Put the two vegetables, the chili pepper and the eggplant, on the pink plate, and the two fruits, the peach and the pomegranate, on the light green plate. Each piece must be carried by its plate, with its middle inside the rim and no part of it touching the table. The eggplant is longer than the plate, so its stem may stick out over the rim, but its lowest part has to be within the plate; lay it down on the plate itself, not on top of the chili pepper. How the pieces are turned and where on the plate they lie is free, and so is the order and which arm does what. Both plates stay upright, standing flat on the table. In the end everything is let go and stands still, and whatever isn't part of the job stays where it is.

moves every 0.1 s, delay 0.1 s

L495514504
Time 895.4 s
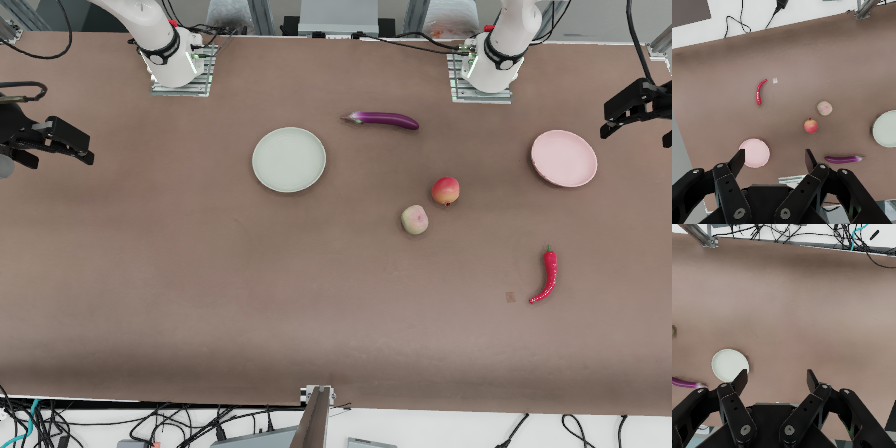C571 R387625317502600504400502493090e369565431 L616614323504600500402504520089e624561440

L490527508500499500500
L486539512500498500500
L482544517500497501500
L481543521499496501500
L481540524498496501500
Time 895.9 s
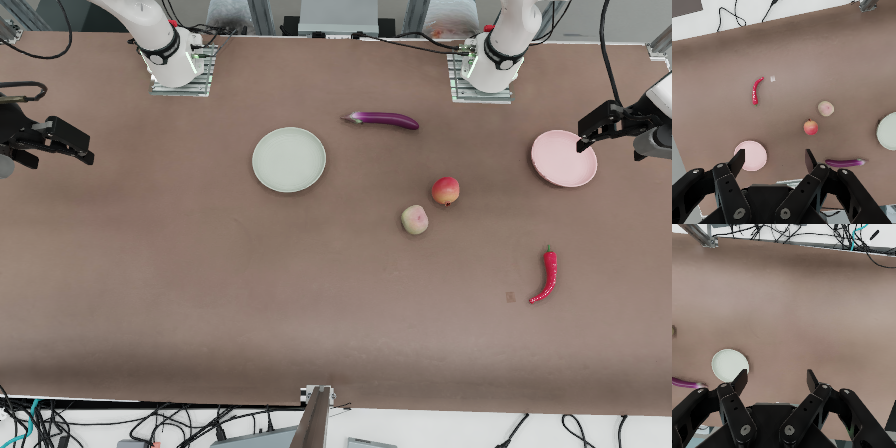C571 R387625317502600504400502493090e369565431 L613626324504600502402504519089e623561440

L481538526498495501500
L481538526498495502500
L481538526498495502500
L481538525498495503500
L480539524498495503500
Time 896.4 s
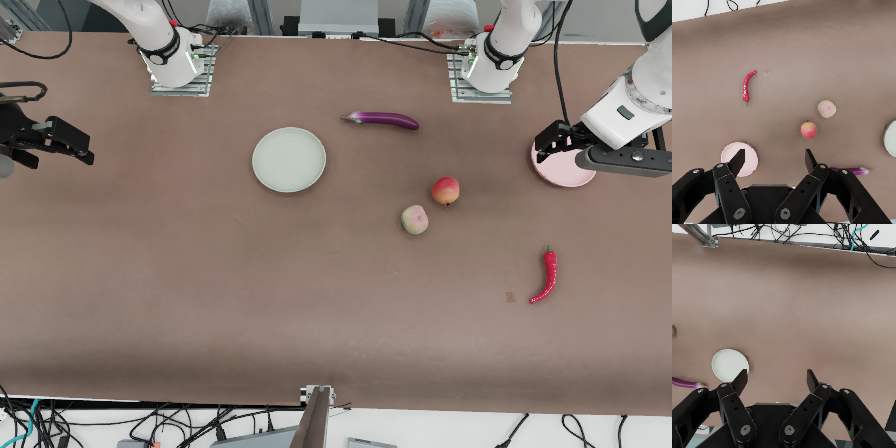C571 R387625317502600504400502493090e369565431 L607643329505600501401504516089e623560444

L480538524498495502500
L480538524499495502500
L480537523499494502500
L480537522499494503500
L481537521498494503500
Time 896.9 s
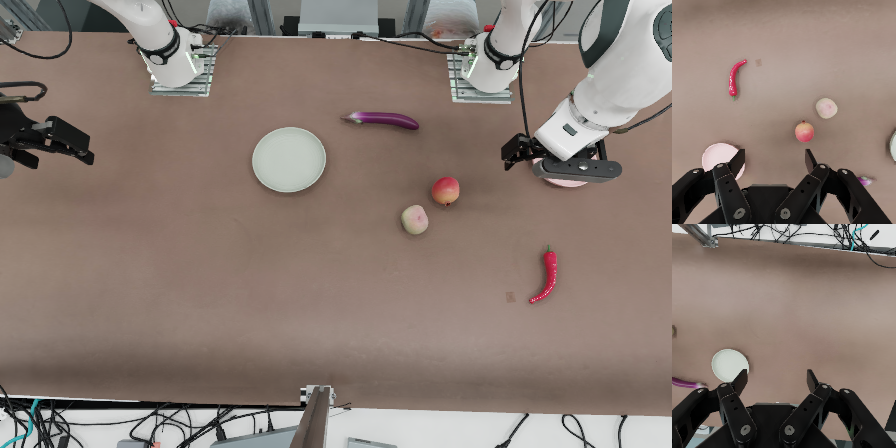C571 R387625317502600504400502493090e369565431 L601660335504600501401504511089e622560445

L481538521498494503500
L481539520499494502500
L480540520499495502500
L479541518500495502500
L478542517500495503500
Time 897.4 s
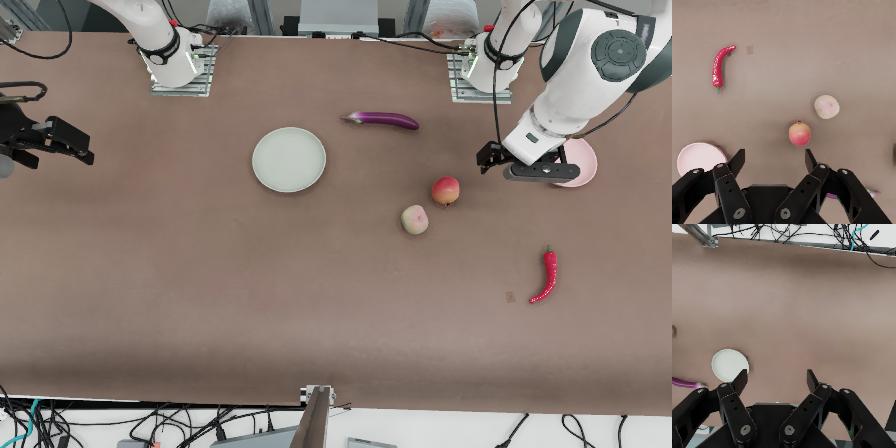C571 R387625317502600504400502493090e369565431 L595676341503600500400503507089e621560445

L478544515500494503500
L479545515500494503500
L479545515500495502500
L479543514501495502500
L481538513501496502500
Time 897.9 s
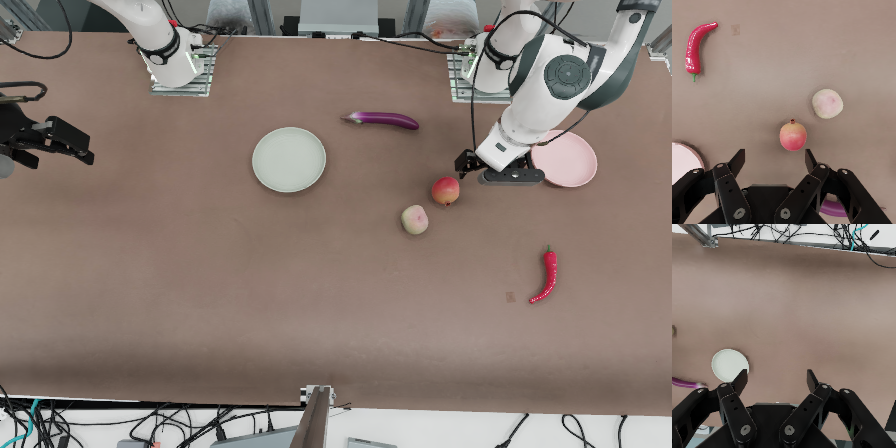C571 R387625317502600504400502493090e369565431 L589692346502600499400502502089e619561440

L484531510500496501500
L487525508500497501500
L489520507
L491516506
L492513505
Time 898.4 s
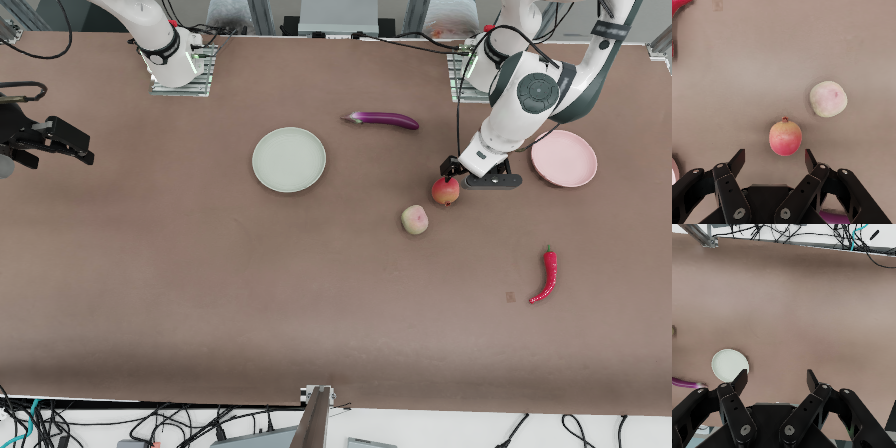C571 R387625317502600504400502493090e369565431 L585703350500600500400500500089e618563434

L493511504499498500500
L494510504
L495510504
L496508504
L496508503
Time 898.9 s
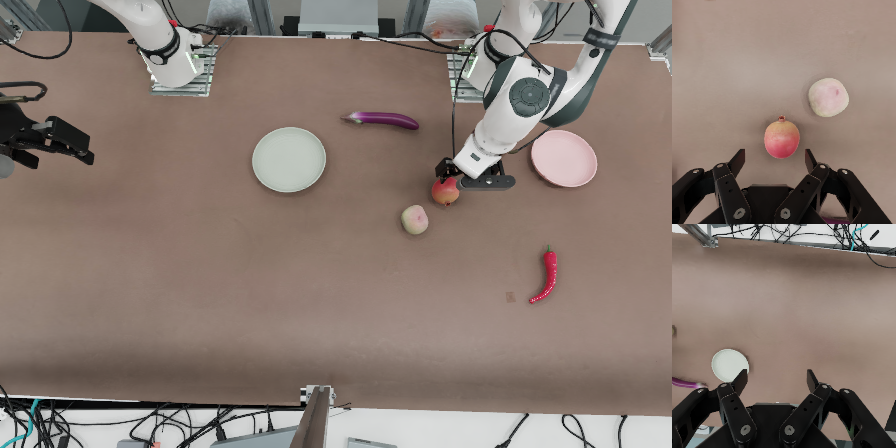C571 R387625317502600504400502493090e369565431 L583707351499600500400499499089e617564431

L496507503
L496506502
L497504502
L498502502
L499501501
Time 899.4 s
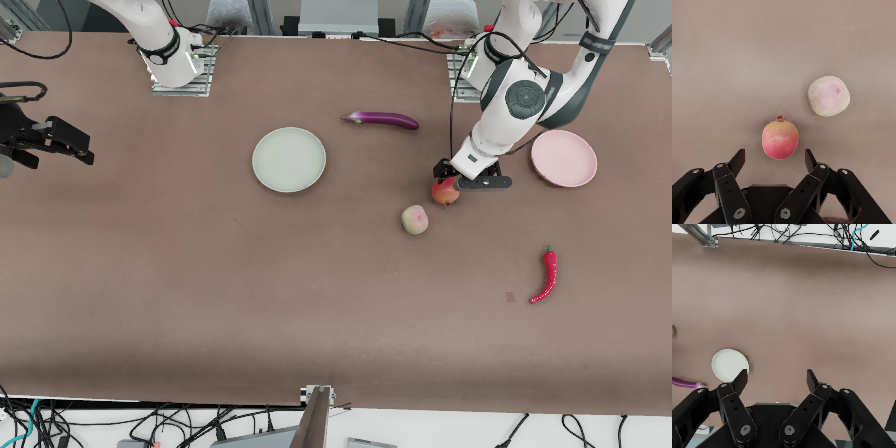C571 R387625317502600504400502493090e369565431 L582709351499600500400499498089e617564430

hold
hold
hold
hold
hold
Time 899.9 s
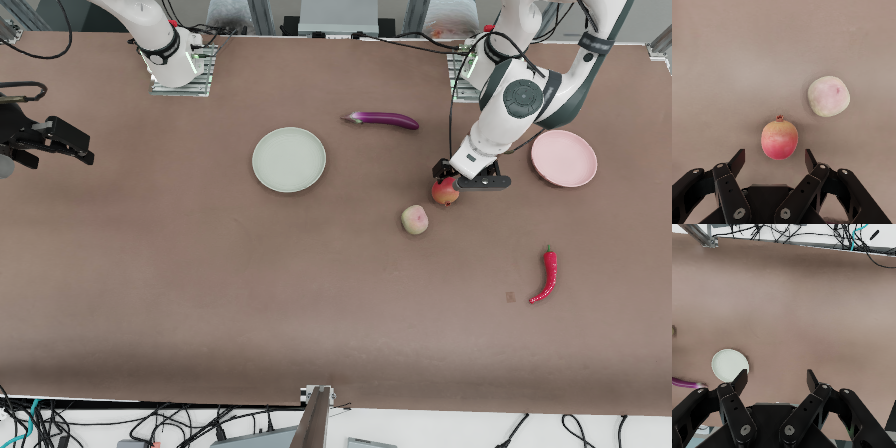C571 R387625317502600504400502493090e369565431 L582709351500600500400500498089e616564430

hold
hold
hold
L498514499
L497525498
L496528498
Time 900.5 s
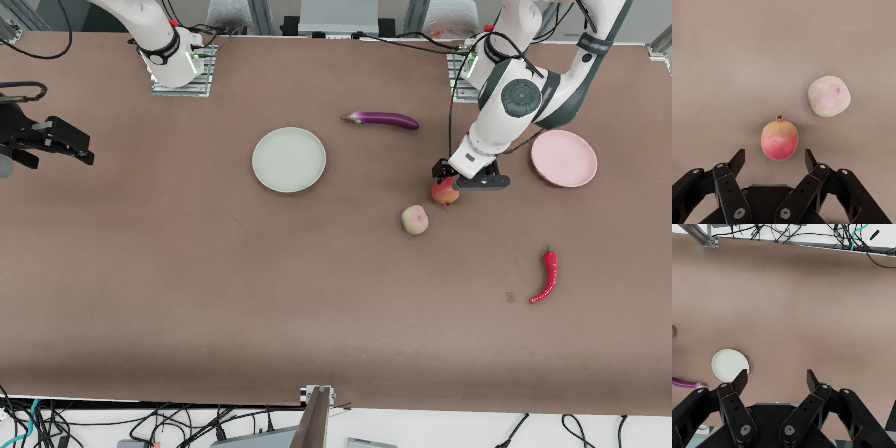C571 R387625317502600504400502493090e369565431 L582710351500600499400500498089e616565429

L496531498
L498529497
L499524496
L500519494
L500515493
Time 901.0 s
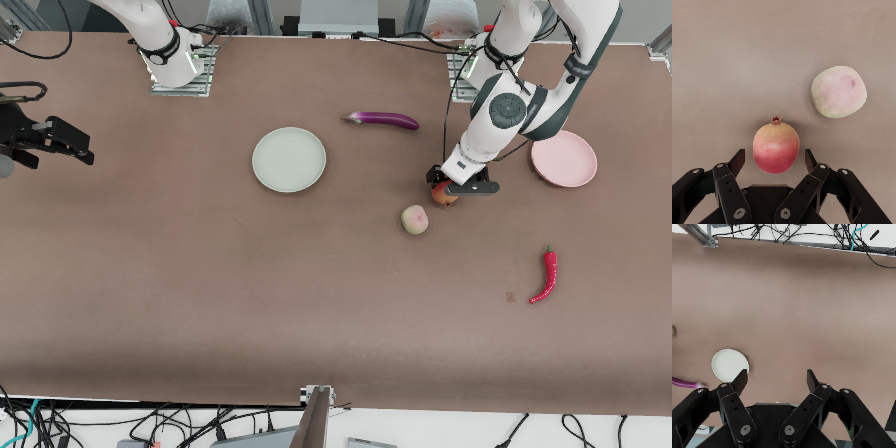C571 R387625317502600504400502493090e369565431 L581720353500600499400500498089e615568421

L500509493
L500508493
L500508493
L500509493
L500511493
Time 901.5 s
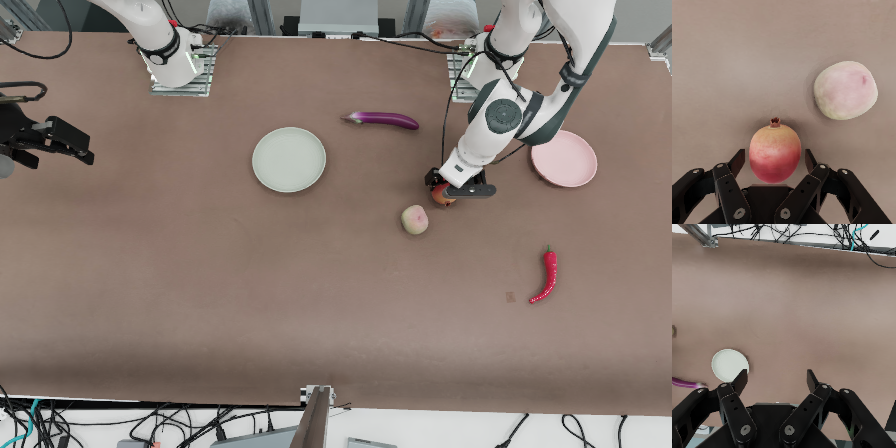C571 R387625317502600504400502493090e369565431 L581724353500600499400500498089e614570418

L500509493
L500507493
L500504492
L501502492
L501501492
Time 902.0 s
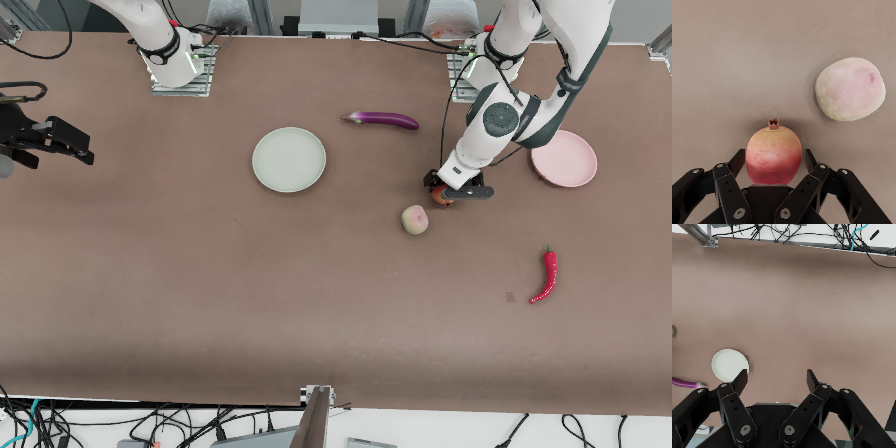C571 R387625317502600504400502493090e369565431 L580726353500600500400500498089e614571416

L501501493
L501501495
L500502497
hold
hold
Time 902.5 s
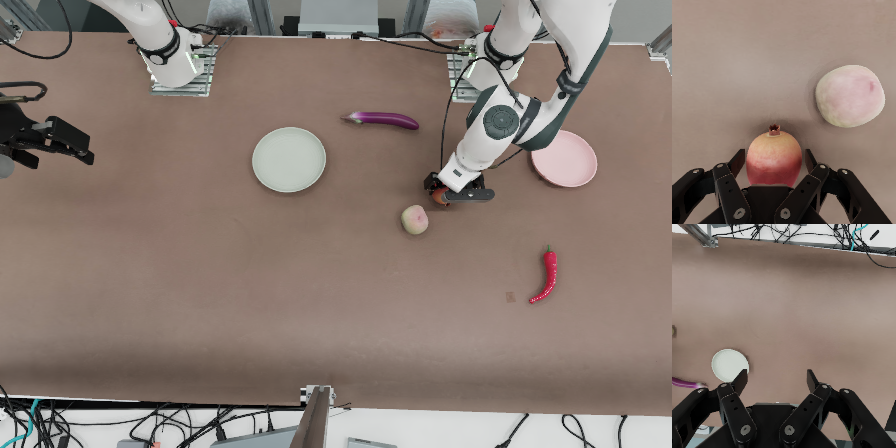C571 R387625317502600504400502493090e369565431 L581727351500600499400500498089e614572415

hold
L501499501
L501498501
L501498501
L501498501
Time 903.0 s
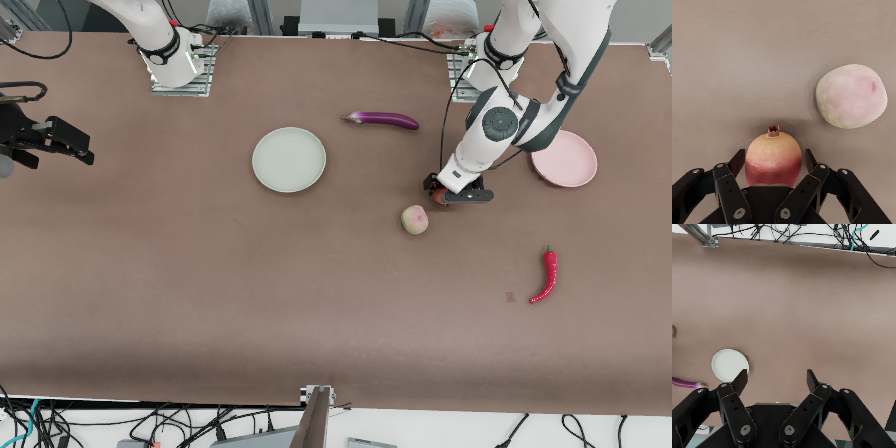C571 R387625317502600504400502493089e369565431 L581727351500600499400500498089e613572415

L501498501
L501498501
L501498501
L501498501500499500460
L501497501500499500460
L501497500500499500460
L501497500500500500460
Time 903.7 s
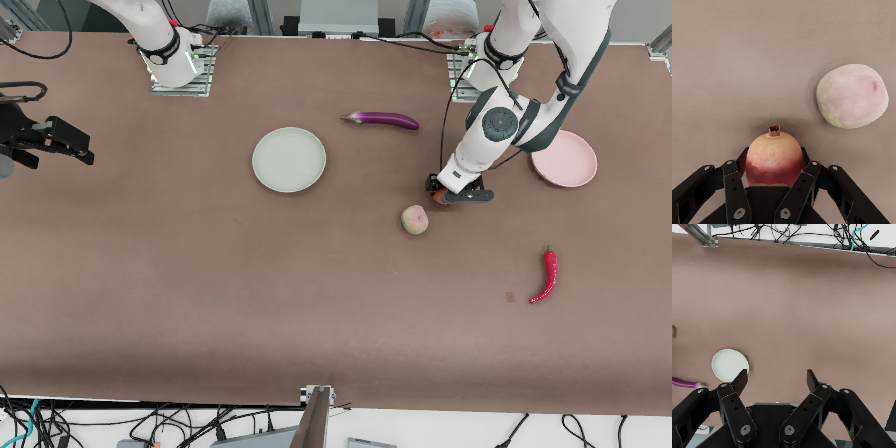C571 R387625317502600504400502493089e369565431 L581727351500600500400500498076e613572415

L501496500500500500460
L500496500500500500460
L486477502
L471458504
L453444507500503500490
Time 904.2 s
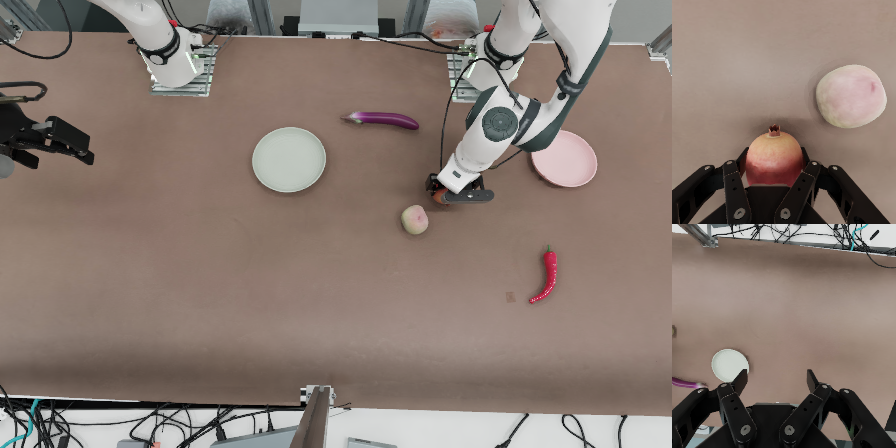C571 R387625317502600504400502493089e369565431 L580725351501600500400501498076e613571417

L440438511500505501490
L439448513500506502490
L444462513500506503490
L449478512501505503490
L451489511502505503490
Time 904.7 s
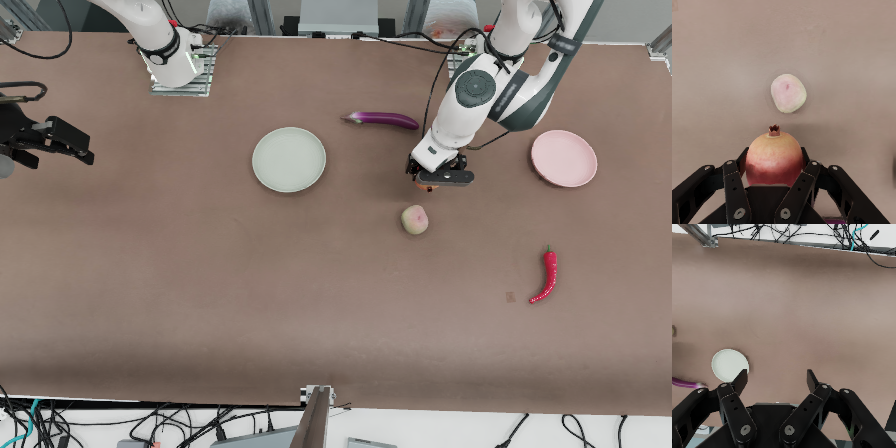C571 R387625317502600504400502493089e369565431 L561705353502600498400503506076e611566428

L449496510503505503490
L445500509503506502490
L443504508503506502490
L441509507503507502490
L441512505503507502490
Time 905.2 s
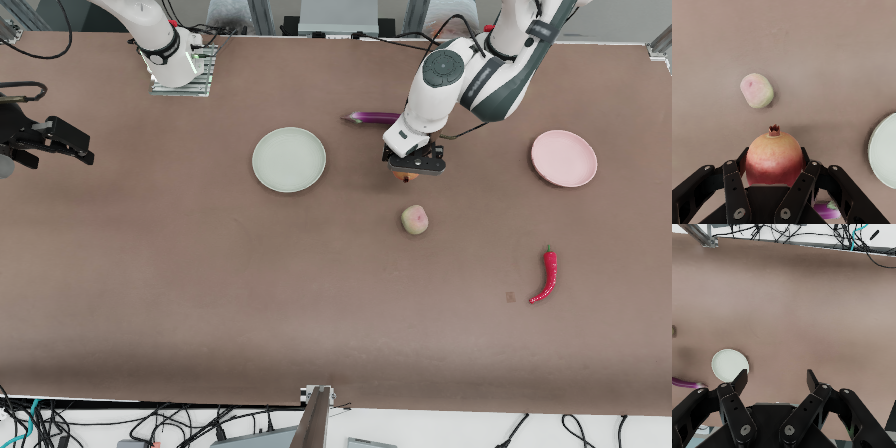C571 R387625317502600504400502493089e369565431 L545700357502600497401502514076e608566429

L442514503503508501490
L442514502503508501490
L442514502502508501490
L442513502502508501490
L442513503502508500490
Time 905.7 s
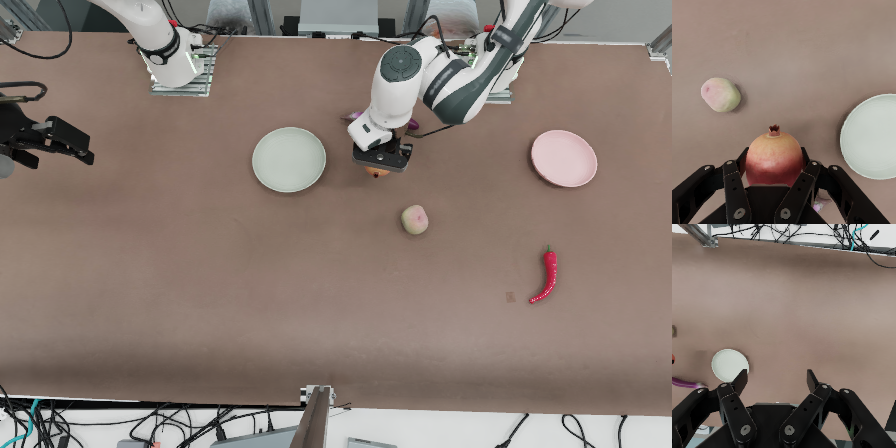C571 R387625317502600504400502493089e369565431 L527700359501600498403501524076e602570424

L441513504502508500490
L441513503502508501490
L440513504502508501490
L441514504502508501490
L441514504502508501490
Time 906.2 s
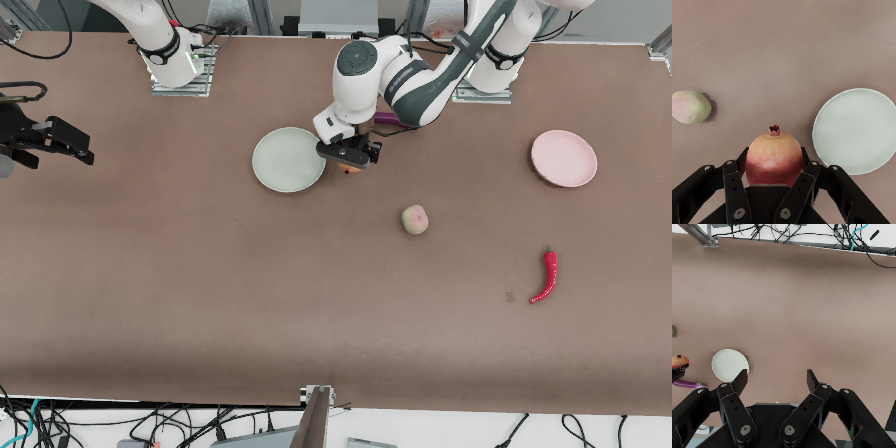C571 R387625317502600504400502493089e369565431 L508700362501600498406501534076e594576419

L441514504502508501490
L440515504502508500490
L440515504503507500490
L439516504503507501490
L439518504502507501490
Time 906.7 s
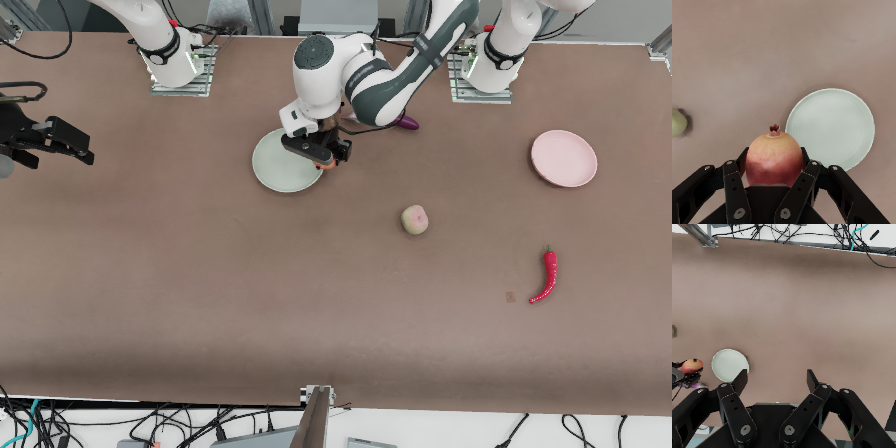C571 R387625317502600504400502493089e369565431 L490699364501600498410502543076e585584416

L440519504502507501490
L443521504502506501490
L447522503502505501490
L454522502502504501490
L467521499502503501490
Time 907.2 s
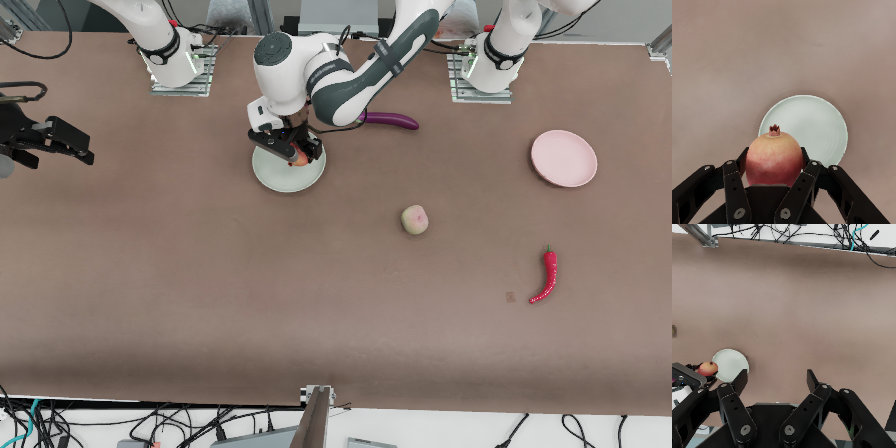C571 R387625317502600504400502493089e369565431 L473700366501600498413502549076e575595414

L473521498502503501490
L477520498502502501490
L478519499
L478519500501503500490
L479519501501503500490
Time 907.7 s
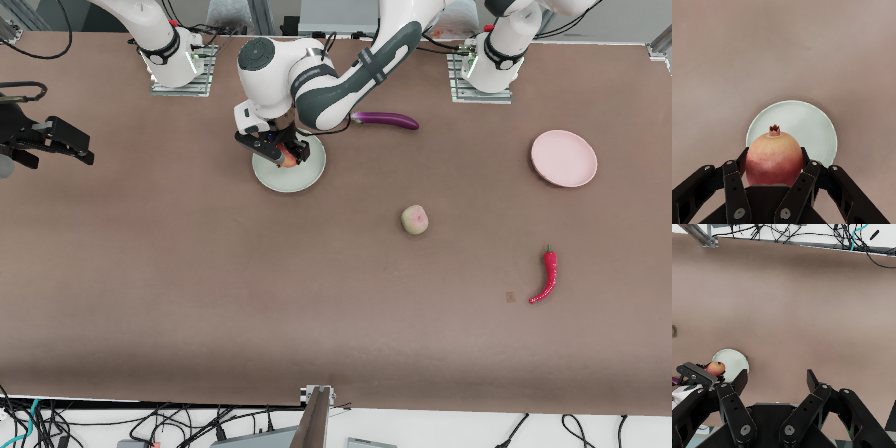C571 R387625317502600504400502493089e369565431 L466702367500600499413501549076e570602413

L480520501501503500490
L480520501501503501490
L482520500501503501490
L485519500
L488518500
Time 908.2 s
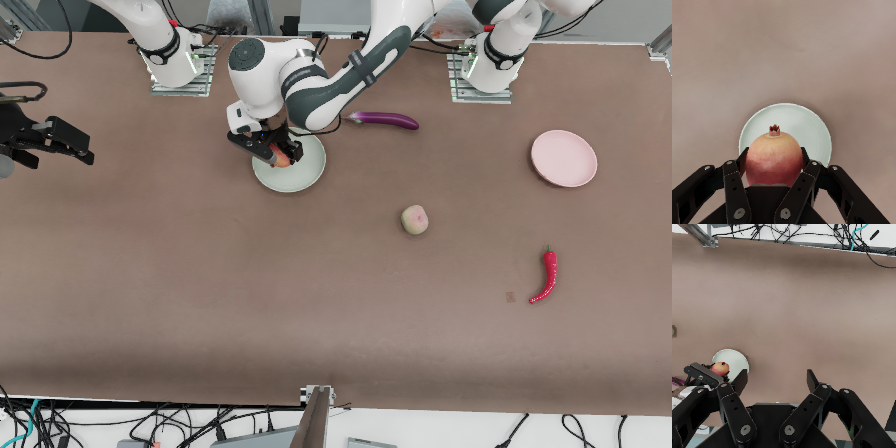C571 R387625317502600504400502493089e369565431 L462704367501600499413501550076e567606413

L490517500
L491516500
L492516500
L493515500
L494511500
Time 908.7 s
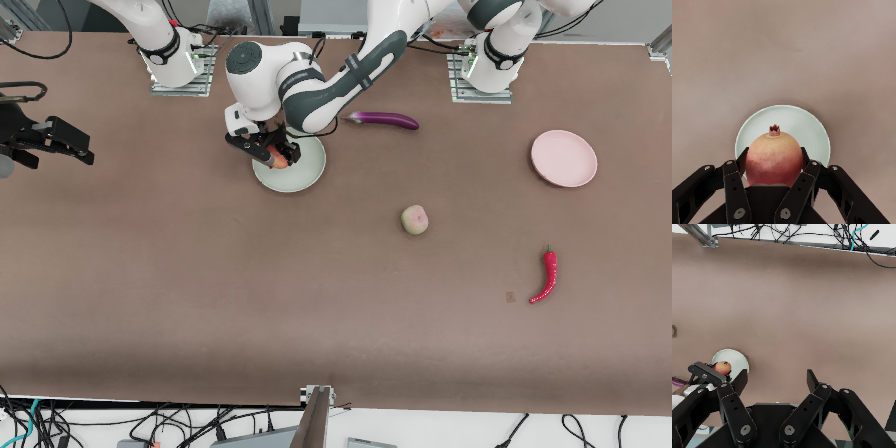C571 R387625317502600504400502493089e369565431 L460706367501600499414501550076e565609413

L496506499
L498500499
L500496499
L501495500
L502496501
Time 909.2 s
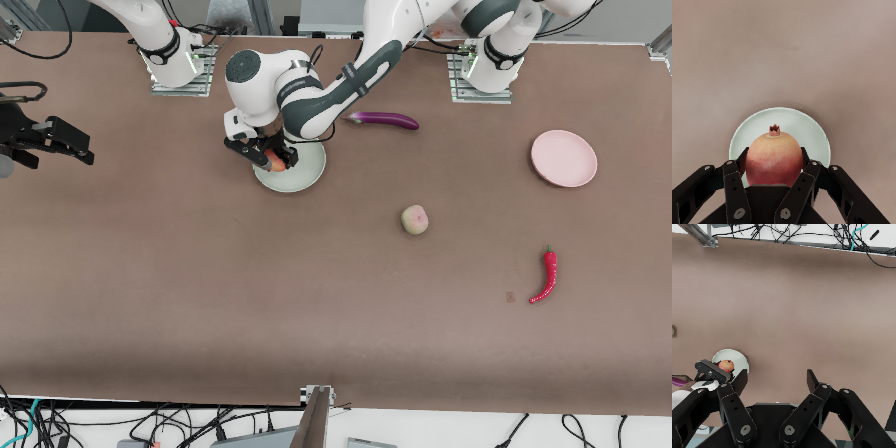C571 R387625317502600504400502493089e369565431 L458709367500600500415500552076e564613413

L503498502
L503498502
L503498502
L503498502
L503498501
L503498501
L503499501
L503499501
L503500501
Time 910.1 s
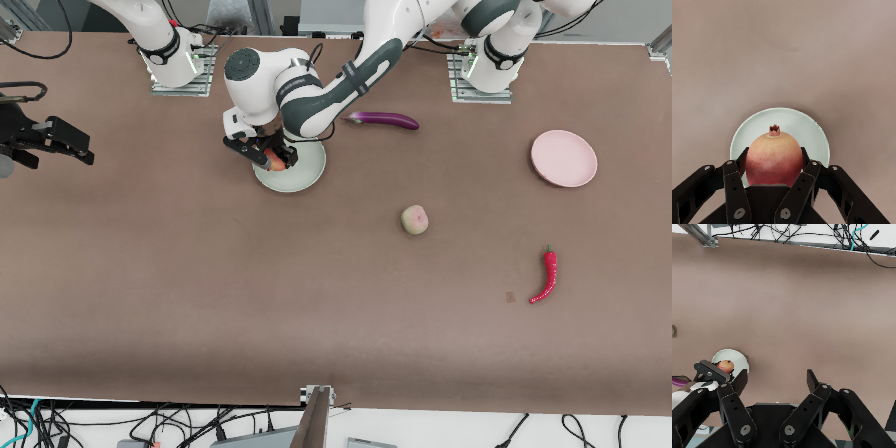C571 R387625317502600504400502493089e369565431 L458708367500600500415500552076e564612413

L502501501
hold
hold
hold
hold
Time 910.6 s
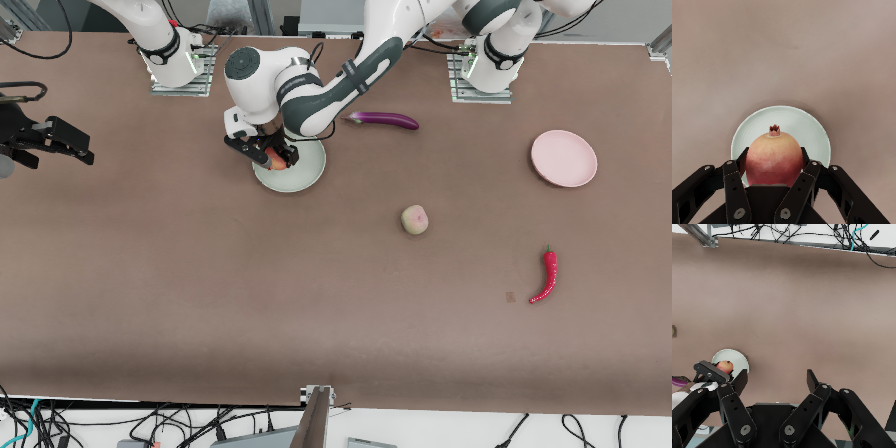C571 R387625317502600504400502493089e369565431 L459708367501600500415501552076e564612413

hold
hold
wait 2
L496514502
L494525503
L494528503
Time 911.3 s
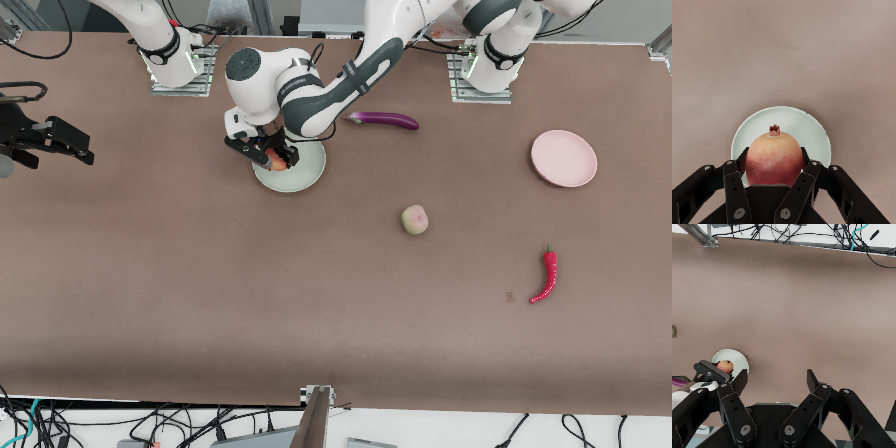C571 R387625317502600504400502493089e369565431 L459709367500600500415500552076e564612413

L493532502
L493532500
L493530499
L493526499
L493522498
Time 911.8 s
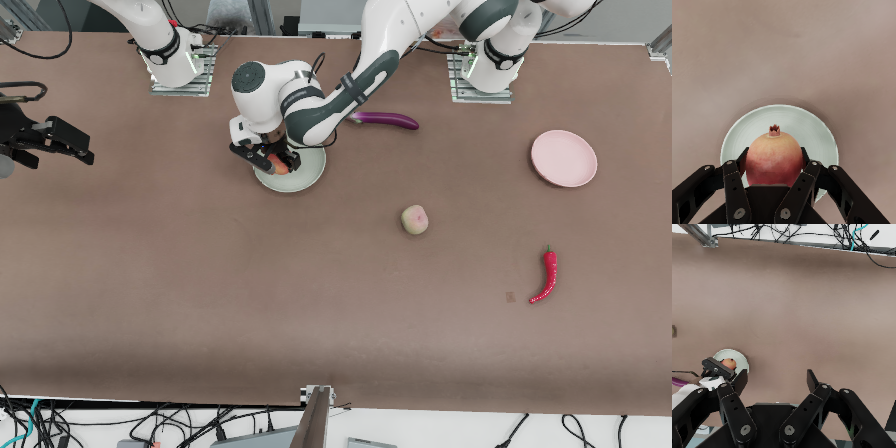C571 R387625317502600504400502493089e369565431 L459717368500600501415500553076e563615412

L492516498
L492514497
L492514497
L492515497
L492517497
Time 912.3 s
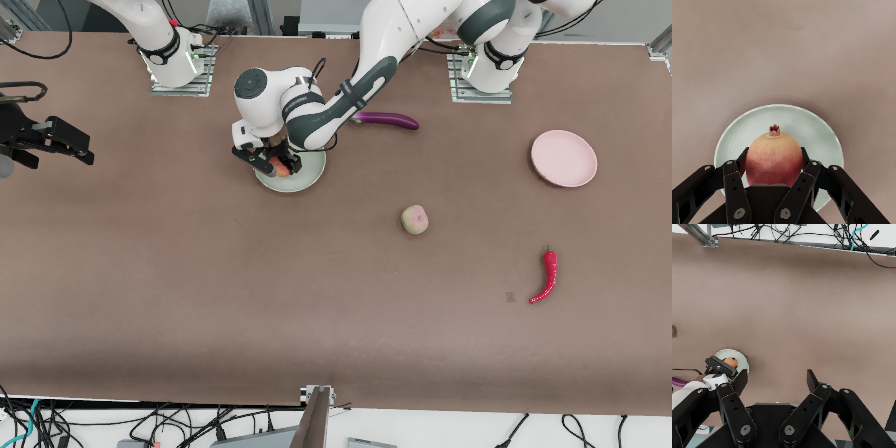C571 R387625317502600504400502493089e369565431 L460721369500600501415500553076e563617412

L492516497
L492514497
L492511497
L492509496
L492507496
